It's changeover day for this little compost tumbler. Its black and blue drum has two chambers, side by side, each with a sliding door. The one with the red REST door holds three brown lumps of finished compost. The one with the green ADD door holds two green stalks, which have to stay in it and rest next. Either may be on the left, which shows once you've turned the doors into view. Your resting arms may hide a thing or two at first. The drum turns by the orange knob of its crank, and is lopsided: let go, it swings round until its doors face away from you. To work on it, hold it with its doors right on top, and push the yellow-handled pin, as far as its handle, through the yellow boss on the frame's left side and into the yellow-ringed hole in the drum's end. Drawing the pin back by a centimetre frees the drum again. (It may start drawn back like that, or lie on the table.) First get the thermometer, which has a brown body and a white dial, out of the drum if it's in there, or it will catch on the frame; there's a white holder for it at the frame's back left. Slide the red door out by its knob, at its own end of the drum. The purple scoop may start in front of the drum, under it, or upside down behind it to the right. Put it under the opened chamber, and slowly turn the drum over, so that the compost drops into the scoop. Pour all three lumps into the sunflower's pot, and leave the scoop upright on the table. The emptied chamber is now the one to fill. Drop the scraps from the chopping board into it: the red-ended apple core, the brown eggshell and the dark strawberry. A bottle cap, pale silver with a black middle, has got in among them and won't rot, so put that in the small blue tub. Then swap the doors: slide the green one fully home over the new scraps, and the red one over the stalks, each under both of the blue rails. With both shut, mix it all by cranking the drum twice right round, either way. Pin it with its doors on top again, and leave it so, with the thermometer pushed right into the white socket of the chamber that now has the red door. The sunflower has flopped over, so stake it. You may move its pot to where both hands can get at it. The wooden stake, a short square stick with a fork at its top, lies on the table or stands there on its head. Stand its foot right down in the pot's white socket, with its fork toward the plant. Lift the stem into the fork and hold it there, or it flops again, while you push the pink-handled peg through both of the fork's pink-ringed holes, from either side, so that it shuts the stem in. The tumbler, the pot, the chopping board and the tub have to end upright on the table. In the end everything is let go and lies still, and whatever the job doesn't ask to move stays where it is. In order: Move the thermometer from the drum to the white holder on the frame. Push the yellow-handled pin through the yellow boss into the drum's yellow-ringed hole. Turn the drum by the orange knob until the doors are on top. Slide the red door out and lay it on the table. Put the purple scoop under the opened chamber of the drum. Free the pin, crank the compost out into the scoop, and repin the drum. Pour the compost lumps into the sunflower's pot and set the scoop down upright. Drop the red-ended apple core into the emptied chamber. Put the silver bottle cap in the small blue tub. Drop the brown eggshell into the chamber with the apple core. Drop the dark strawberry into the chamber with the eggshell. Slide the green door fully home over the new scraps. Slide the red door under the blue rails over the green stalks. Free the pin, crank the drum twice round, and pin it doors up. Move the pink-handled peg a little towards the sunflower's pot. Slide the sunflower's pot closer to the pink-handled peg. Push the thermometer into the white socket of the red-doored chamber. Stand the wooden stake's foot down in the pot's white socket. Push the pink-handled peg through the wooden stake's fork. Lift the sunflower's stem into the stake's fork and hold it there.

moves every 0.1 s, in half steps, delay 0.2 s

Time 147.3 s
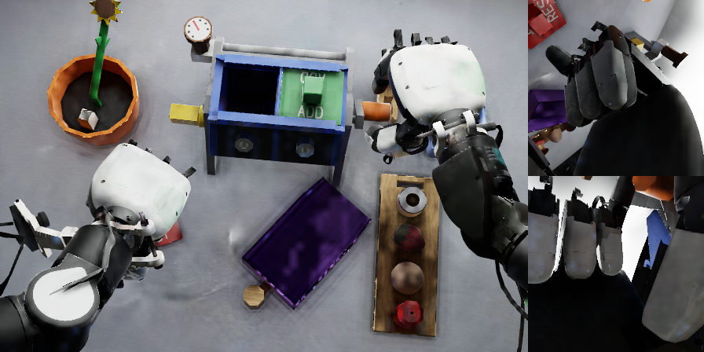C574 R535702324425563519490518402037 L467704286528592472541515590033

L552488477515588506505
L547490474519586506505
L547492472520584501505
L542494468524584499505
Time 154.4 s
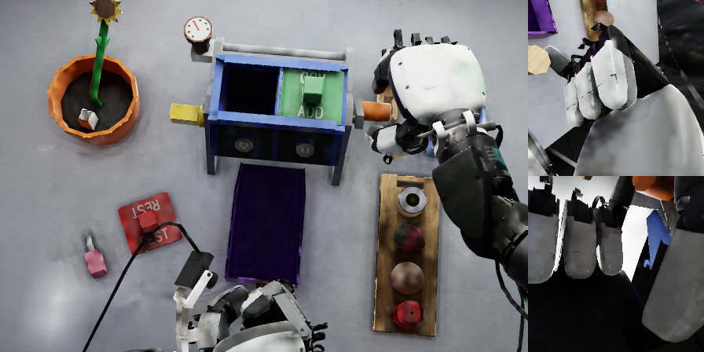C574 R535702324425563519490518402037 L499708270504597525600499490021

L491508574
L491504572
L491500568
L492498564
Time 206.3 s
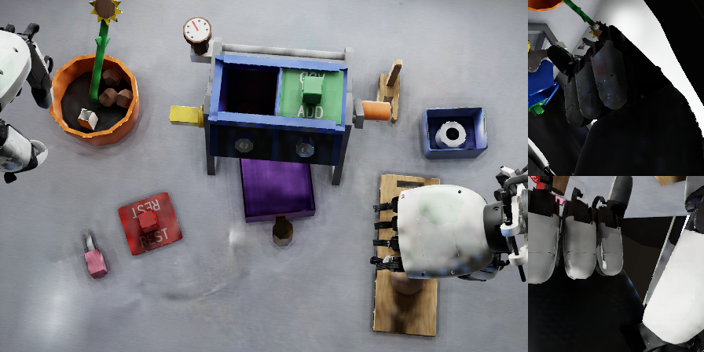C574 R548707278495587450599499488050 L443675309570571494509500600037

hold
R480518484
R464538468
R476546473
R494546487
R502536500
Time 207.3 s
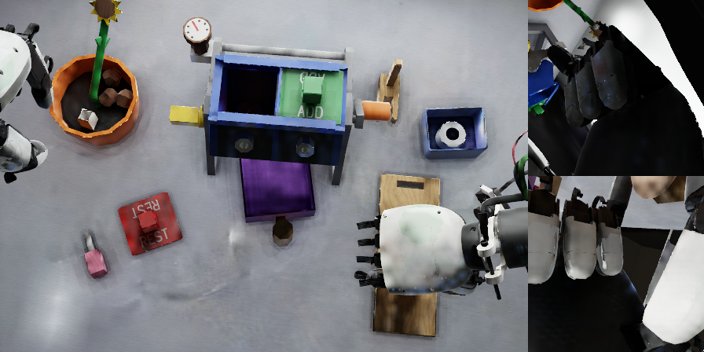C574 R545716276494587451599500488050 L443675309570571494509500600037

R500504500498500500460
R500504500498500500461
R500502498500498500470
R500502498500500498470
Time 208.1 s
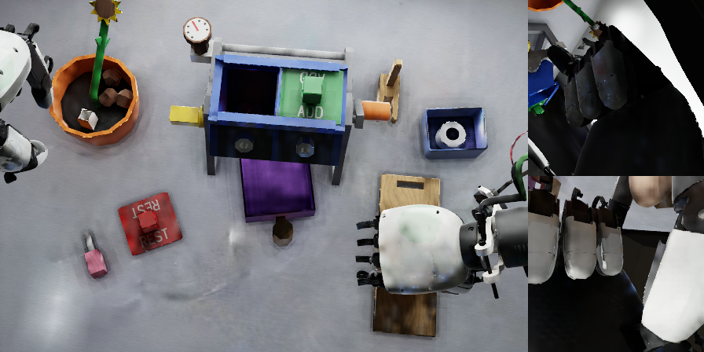C574 R545717276494586450599499488035 L443675309570571494509500600037

R502424504
R503448506
R503478506
R504496501
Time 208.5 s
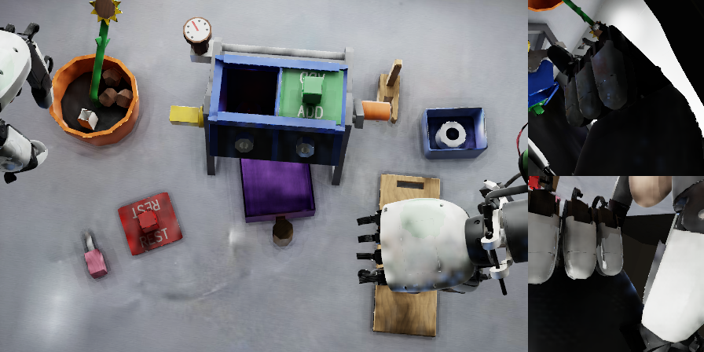C574 R544707275494586449599499488035 L443675309570571494509500600037

hold
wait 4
R494472503
R489446505500498502490
R457424524504510503490
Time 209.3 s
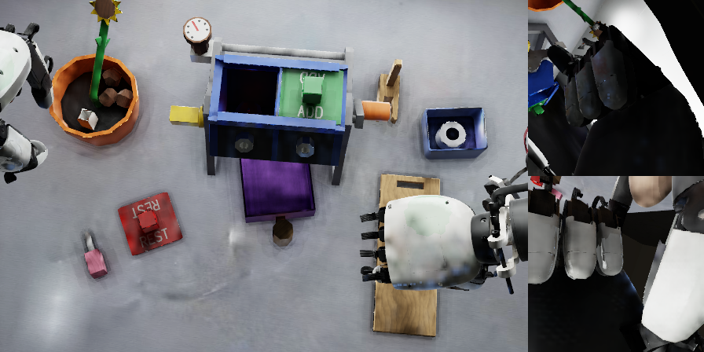C574 R545704275496586449599498488035 L443675309570571494509500600037

R428414535506524503490
R409412548511526505490
R402410553509524505490
R401418565508522503490
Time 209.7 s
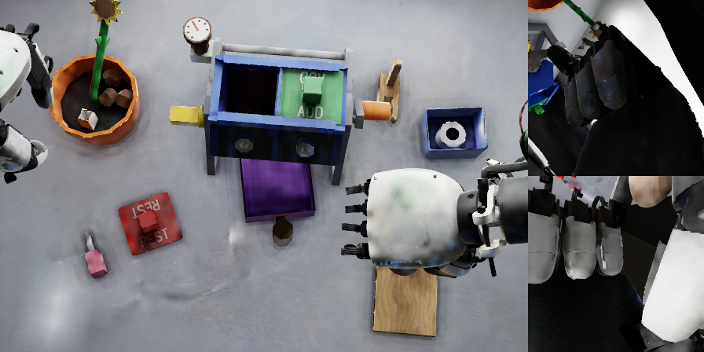C574 R536692279489586449597498477035 L443675309570571494509500600037

R399424574510520503490
R402436581506520501490
R409446592506520501490
R414458600504520499490
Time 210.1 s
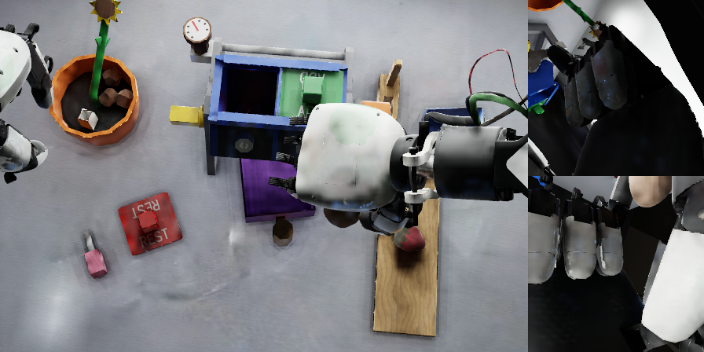C574 R519677290480586453591499459035 L443675309570571494509500600037

R414466602502520500490
R419472605502520500490
R421474607500522500490
R446520567500510500490
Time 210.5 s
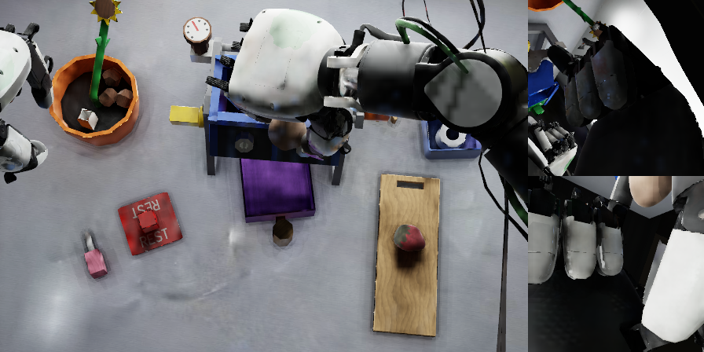C574 R504670311472586458582499443035 L443675309570571494509500600037

R467564526
R487560496
R499534494
R502504504500500500522
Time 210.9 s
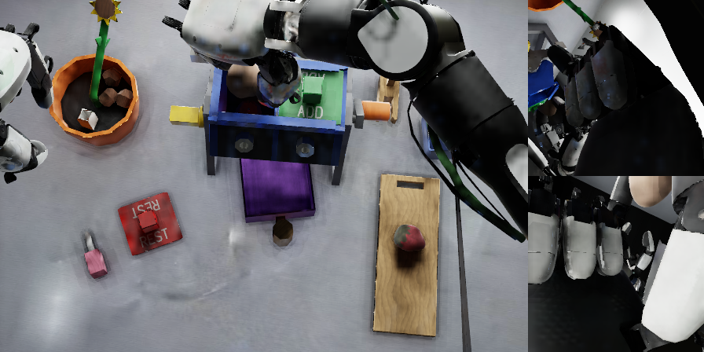C574 R496674320470587460580500440035 L443675309570571494509500600037

R502498504500500500522
R502500502500500500517
R502500500500500500510
R502500500500500500507
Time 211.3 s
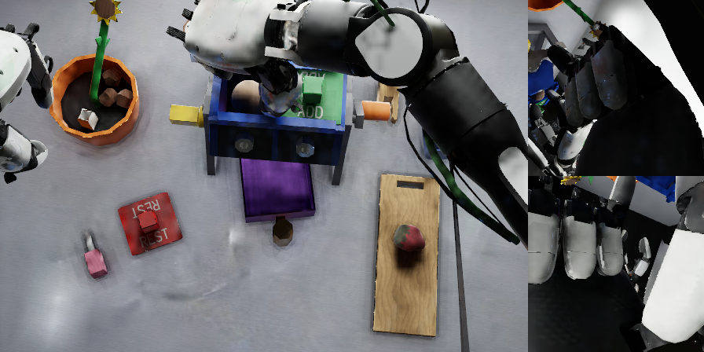C574 R497677320470586459580500440042 L443675309570571494509500600037

R500500500500500500506
R500500500500500500505
R500500500500500500505
R500500498500500500505
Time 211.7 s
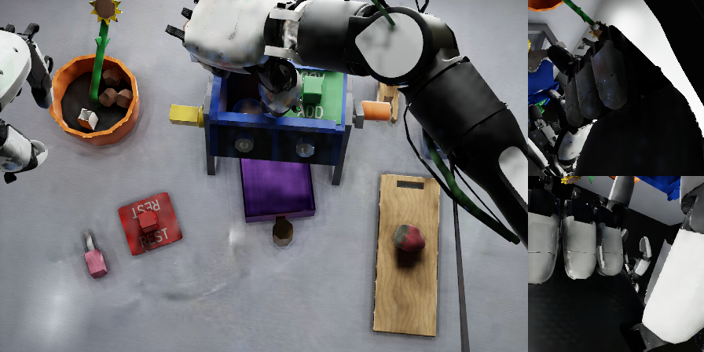C574 R496676320470586460580500440045 L443675309570571494509500600037

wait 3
R500494500
R500486500
R500472500
R498458502
R515452478505510520500
R532452454507518537500
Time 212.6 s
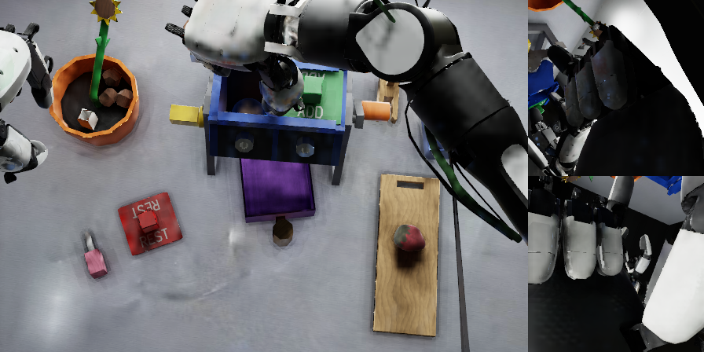C574 R497674320470586459580499440046 L443675309570571494509500600037

R571488424501530538500
R602526412492540533500
R617550408489546522500
R620554410486552516500
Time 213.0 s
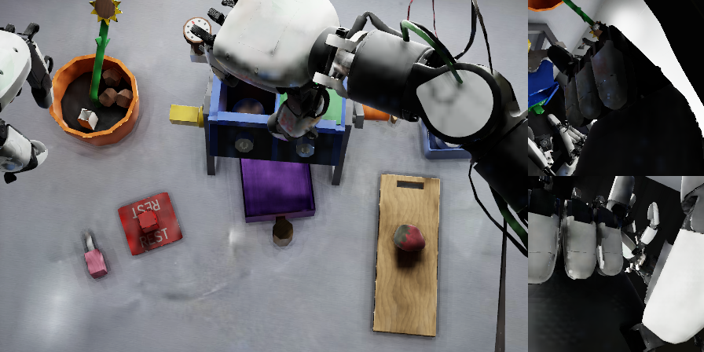C574 R503668308444576468567519428046 L443675309570571494509500600037

R618560426489556505500
R617568435484558500500
R619584452484560488500
R618594465485562480500
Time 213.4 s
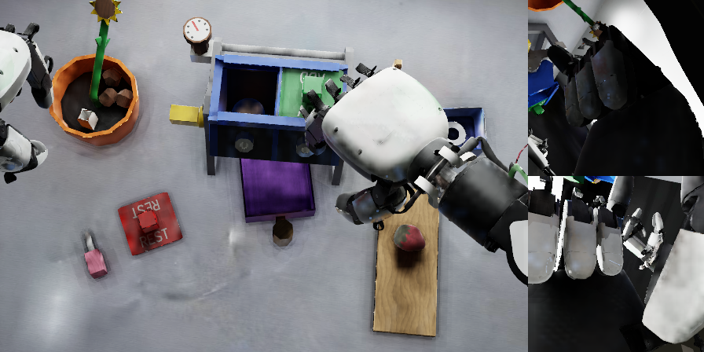C574 R521678295431570481541516410046 L443675309570571494509500600037

R606594480486562472500
R594592492487558463500
R548580500488540473500
R508570503490520481500
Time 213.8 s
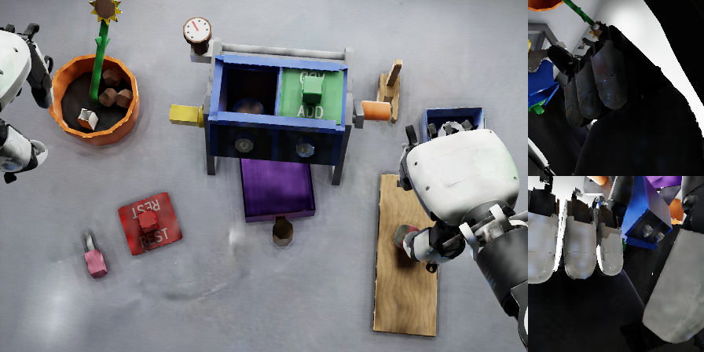C574 R544694291440580504501506400046 L443675309570571494509500600037

R490544501493504491500
R490520499
R496506499
hold
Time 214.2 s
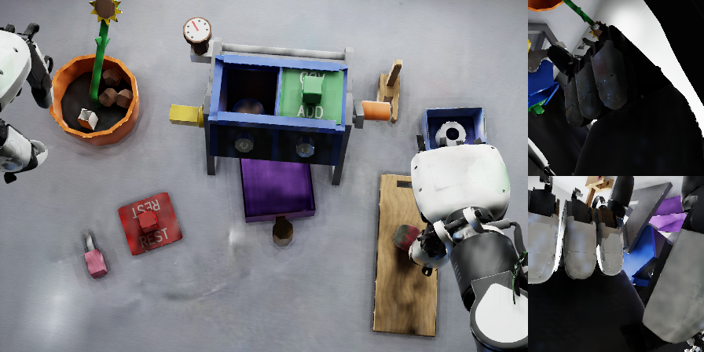C574 R547705291450586506489501401046 L443675309570571494509500600037

hold
hold
hold
hold
hold
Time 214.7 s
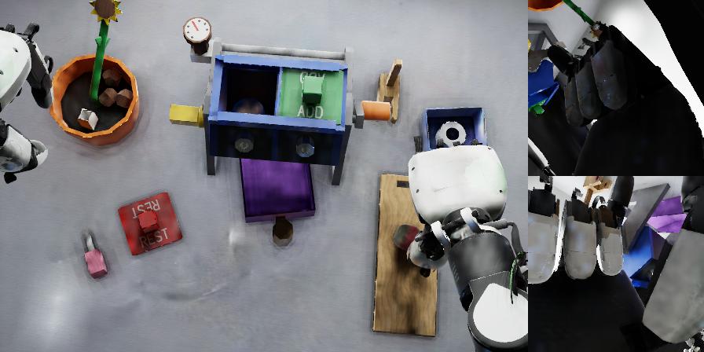C574 R547705291450587506489500401046 L443675309570571494509500600037

hold
R486518488
R472538473500504500500
R479548478
R484548488
R496536499
R500528500
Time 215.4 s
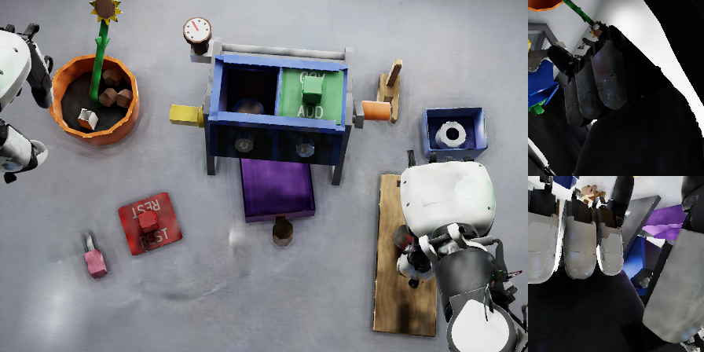C574 R545712288450586507486500401046 L443675309570571494509500600037

R500518500
R498514500
R496508499500498500460
R498504498500498500460
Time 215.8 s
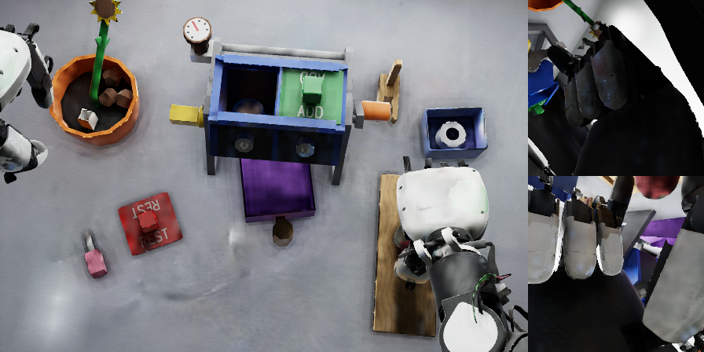C574 R545716288451587507486500401046 L443675309570571494509500600037

R498500500500498500466
R498500500500498500479
R498500500500500500480
R498498500500500500480
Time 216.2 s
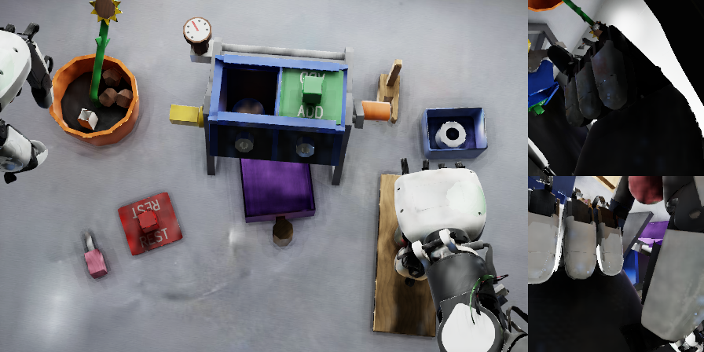C574 R545717288451587507487500401025 L443675309570571494509500600037

R498478498
R498458498
R498436500
R501424504
R501448504
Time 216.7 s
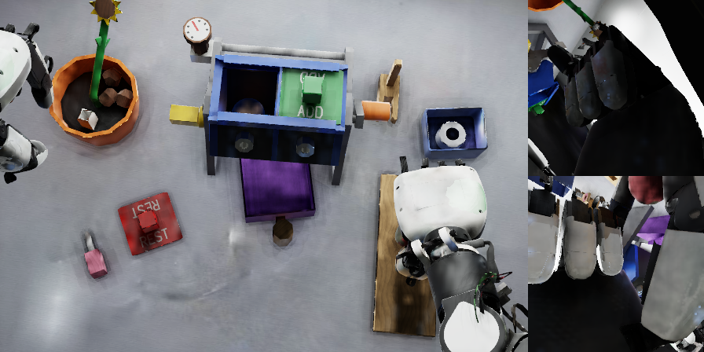C574 R545713288452587506488500401025 L443675309570571494509500600037

R499474504
R500494500
hold
R498498498
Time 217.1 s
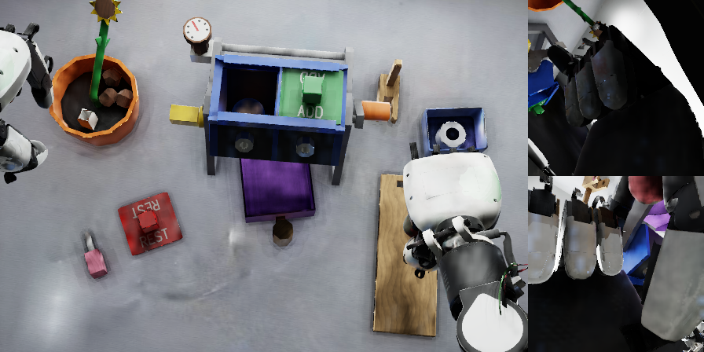C574 R545705289451587507487501401025 L443675309570571494509500600037

R496498499
hold
hold
hold
hold
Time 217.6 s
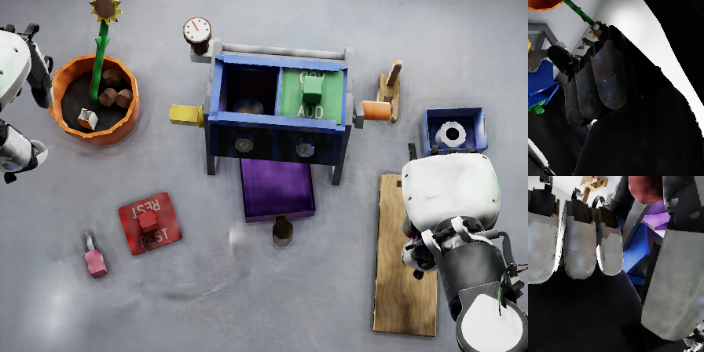C574 R545704288451587507487501401025 L443675309570571494509500600037

R494474497498504512490
R485448492497508525490
R451416492498504534490
R423398494499500538490
R397394517506492530490
R386398539511486521490
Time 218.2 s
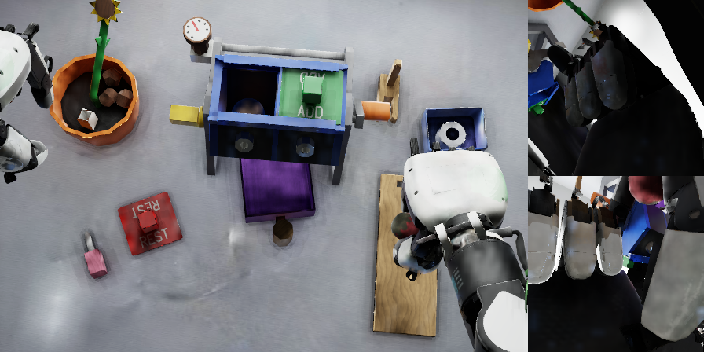C574 R539694286437578506485495401025 L443675309570571494509500600037

R385418563511486509490
R391434580510488501490
R395448594509494491490
R394454598506498485490
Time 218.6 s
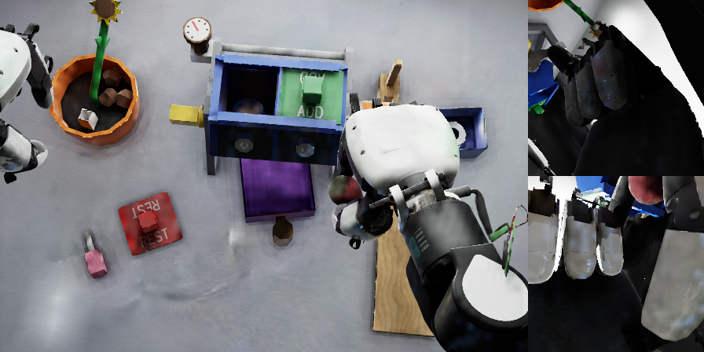C574 R520678294430571504493499400025 L443675309570571494509500600037

R394460602505504479490
R392460605503508477490
R420508571495508478490
R446554535489508479490
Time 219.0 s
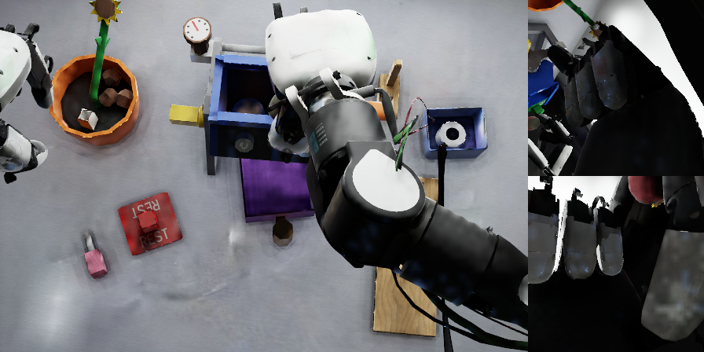C574 R505670314441580508492504400025 L443675309570571494509500600037

R475554509490506487490
R490530499493504495490
R498506500498500498527
R501500504500500500527
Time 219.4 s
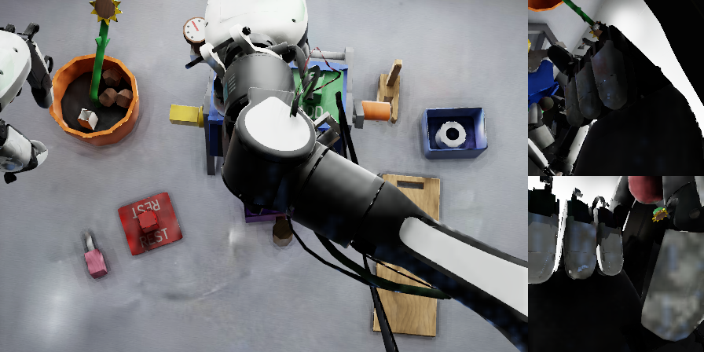C574 R496676321450586506488500401025 L443675309570571494509500600037

R502500504500502500521
R502500502500502500512
R502500500500500500508
R502502500500500500506
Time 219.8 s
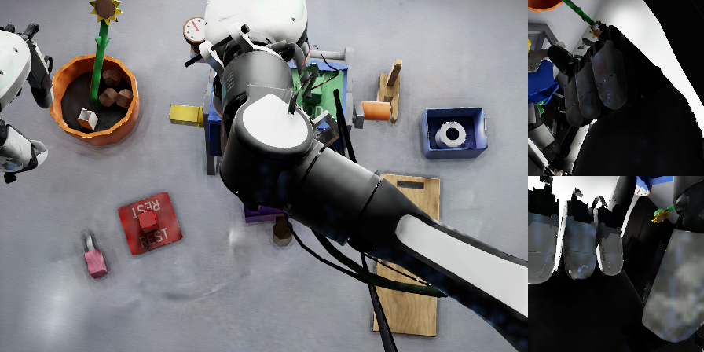C574 R496676321450587507488500401037 L443675309570571494509500600037

R500502500500500500506
R500500500500500500505
R498500500500500500505
hold
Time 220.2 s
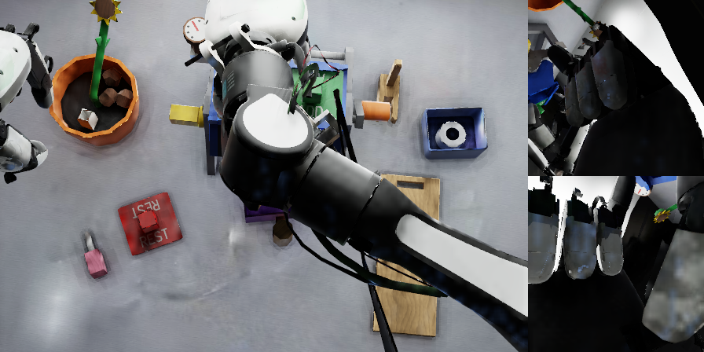C574 R496675321451587507487501401040 L443675309570571494509500600037

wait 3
R502492500 L525496503506512499500
R502484500 L551492506512524498500
R500472500 L586492511520540501500
R498458500 L609492516525550505500
R519452475513494526500 L627486516516536500500
R540452450527490553500 L633480517505520495500
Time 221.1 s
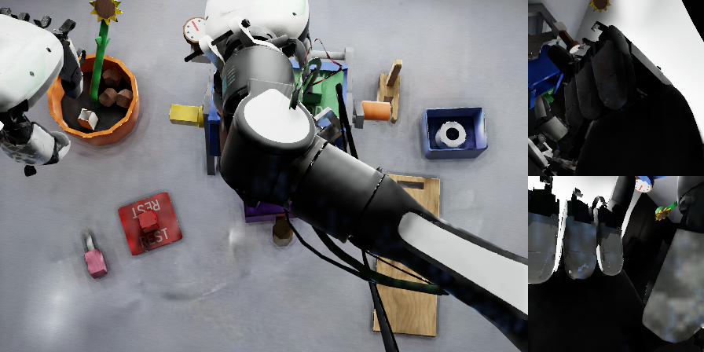C574 R497673321451587506487500401041 L453673311567574489527489596037

R605486440527496555500 L632476521497506494500
R658522441520506548500 L632474521493498495500
R686552456513512535500 L632472521490490499500
R697568467509512523500 L636472521488484502500
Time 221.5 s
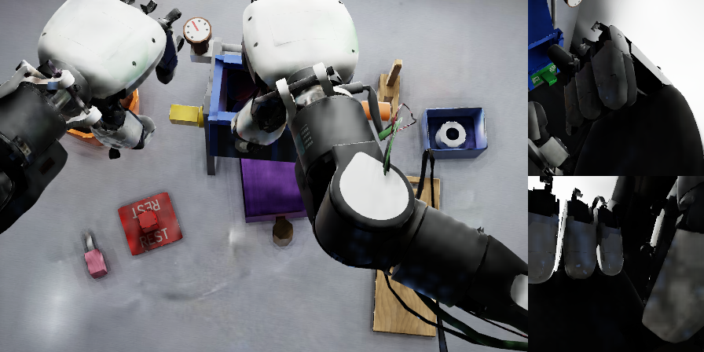C574 R501665313423563514490510401041 L476670315567573485537486592037

R687586494504508501500 L627478518485468506500
R672598520502502484500 L621486515481456510500
R642594538501496478496 L598516506484472514500
R627590544500492470500 L578542498488492516500
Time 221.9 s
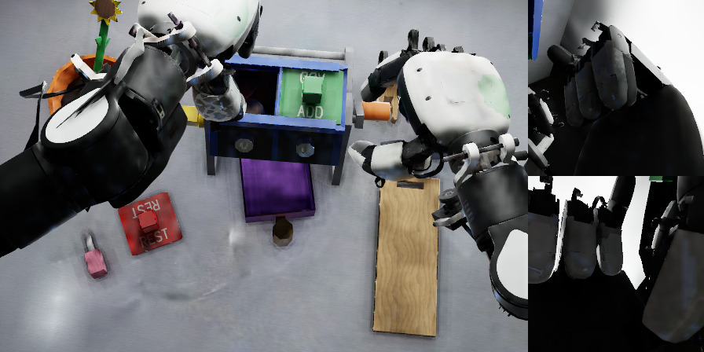C574 R531676310414546522482514403041 L497666319568572491517496598037

R611574532498494470500 L546534496493500509500
R597560518498494470500 L514518498
R559534506499498480500 L500504502
R524516501499500490500 L496500502
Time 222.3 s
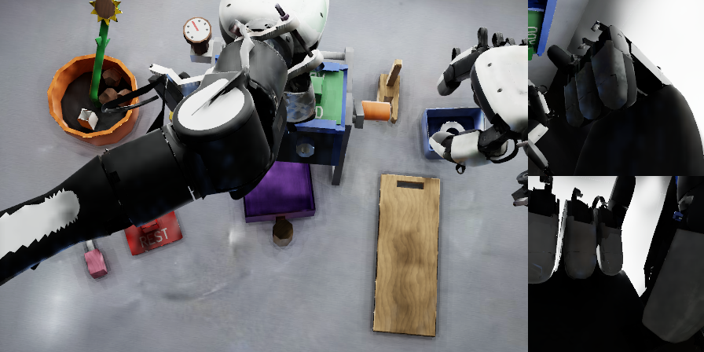C574 R553690317421558519489517402041 L509671319563577490510504599037

R502504500 L498502502
hold
R496500499
R496500499
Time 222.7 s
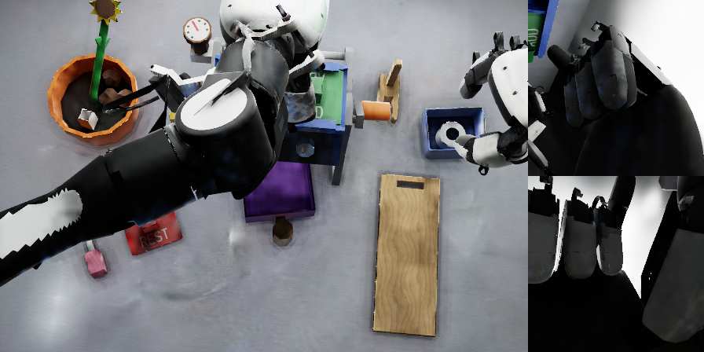C574 R559693318425564518490517402041 L509671320563577491510504599037

hold
L510514499
L520526497
L524532495
L525530493
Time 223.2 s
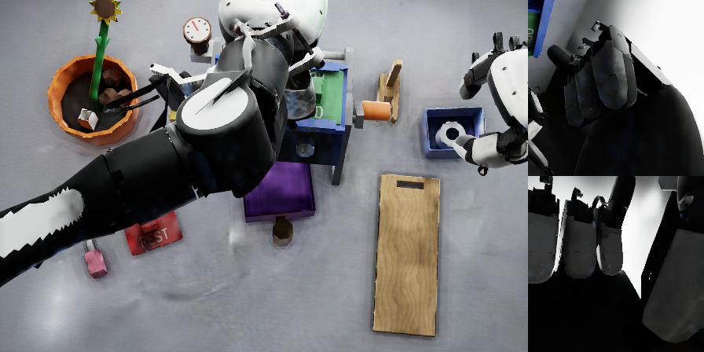C574 R559693318425564518490517402041 L509672320564577492508503600037

L518518496
L512512496
L508506499498502500461
L504504499498500500461
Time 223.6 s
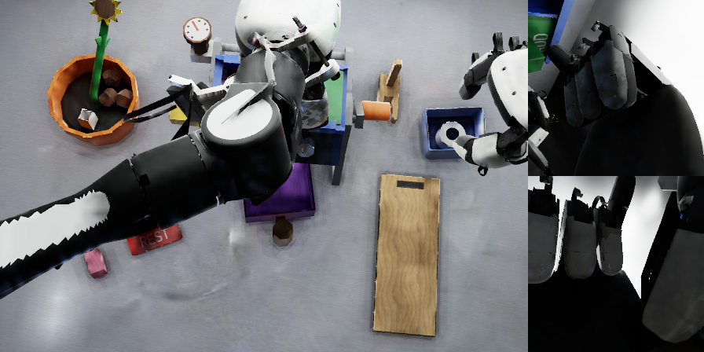C574 R559693318425564518491517402041 L513676320563577492508504600037

L502500500500500500477
L502500500500502500486
L502500500500502500486
L502500500500500500486
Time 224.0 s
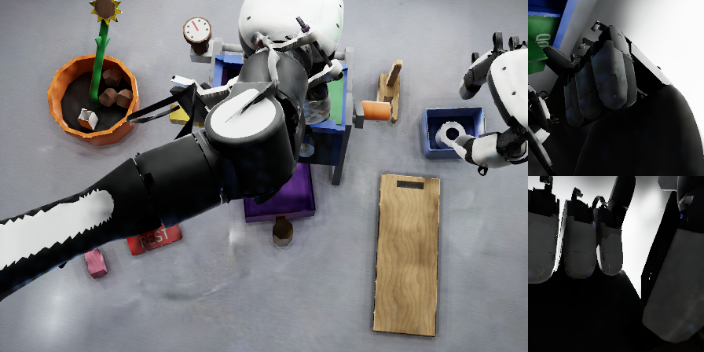C574 R559693318425564518491517402041 L513677320563577491509505600018

L516500498
L532500496
L550500494
L561500492
L561500492
L558500493
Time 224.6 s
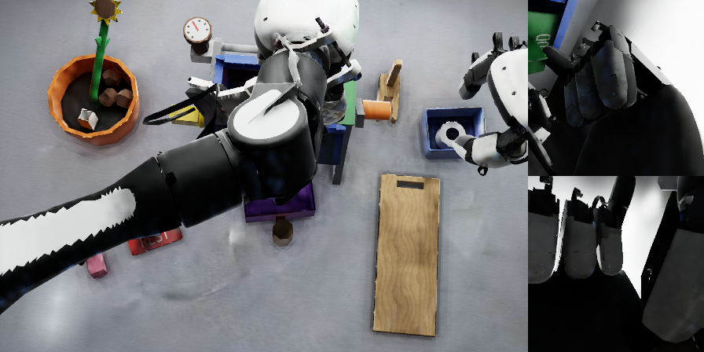C574 R559693318425564518491517402041 L518677319563577491508505600018

L558504493
L558510493
L550490494
L544470494
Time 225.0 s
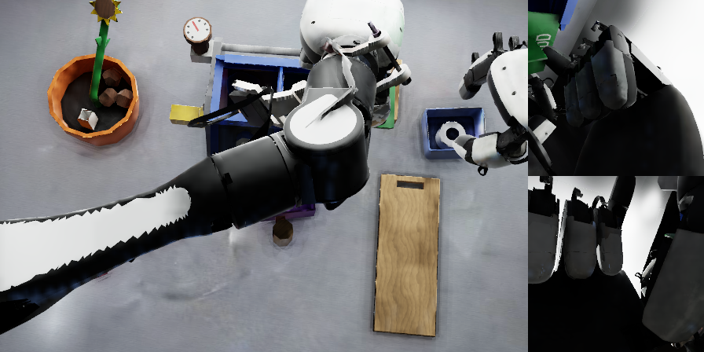C574 R559693318425564518491517402041 L528677319563577492508505600018

L526474497
L512480502
L502496500
hold
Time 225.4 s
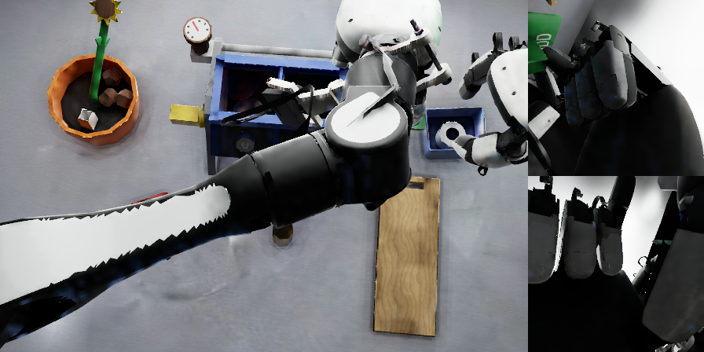C574 R559693318425564518491517402041 L535673318564576490510505599018

hold
hold
L484476502506500499490
L472452502510500499490
L422466506506500501490
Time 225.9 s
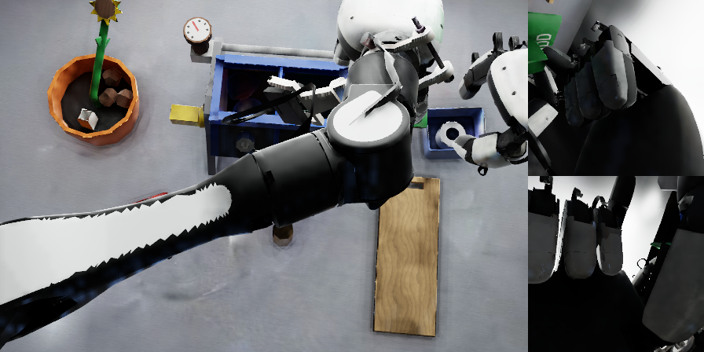C574 R559693318425564518491517402041 L535673318563577491509504599018

L382490511
L353506517498496502490
L343508518498492502490
L347502518500490500490
